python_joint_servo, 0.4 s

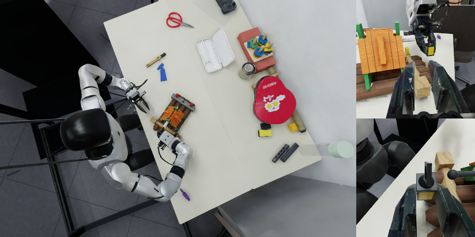R joints -66 -53 85 11 47 -23 67, 196 -31 68, -48 73 -49, 84 55 -1, 18. L joints -3 75 -55 -4 -56 -56 -40, 178 100 102, 31 -95 4, -95 -31 0, 16. Camera 240 -160 1040, 7 17 -98, 93 -37 0
right.servo_j([-1.150, -0.924, 1.484, 0.199, 0.821, -0.405, 1.166])
right.gripper.move(0.018)
left.servo_j([-0.056, 1.310, -0.960, -0.074, -0.969, -0.971, -0.699])
left.gripper.move(0.016)

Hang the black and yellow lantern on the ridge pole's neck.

right.servo_j([-1.175, -0.872, 1.468, 0.284, 0.838, -0.417, 1.218])
right.gripper.move(0.005)
left.servo_j([-0.033, 1.270, -0.970, -0.079, -0.916, -1.003, -0.702])
left.gripper.move(0.018)
